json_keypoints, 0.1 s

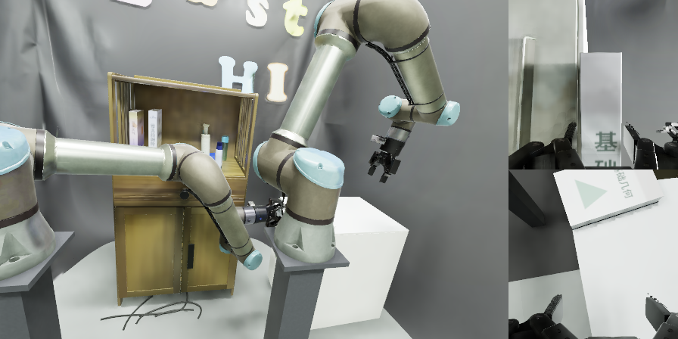R 314 -770 91, 3 22 -98, 99 -17 -1, 88. L 431 -452 -121, 16 -99 1, -1 1 100, 54. Camera -462 -28 344, 92 -26 -28, -23 -97 12
{"right": {"points": [310.0, -796.0, 207.6, 260.9, -760.4, 90.9, 366.9, -778.9, 90.3]}, "left": {"points": [412.0, -333.2, -122.6, 430.5, -451.3, -84.3, 431.1, -452.1, -158.1]}}

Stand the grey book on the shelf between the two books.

{"right": {"points": [309.8, -796.0, 207.4, 260.8, -760.3, 90.7, 366.7, -778.9, 90.0]}, "left": {"points": [412.4, -336.3, -122.6, 431.0, -454.4, -84.4, 431.4, -455.2, -158.1]}}
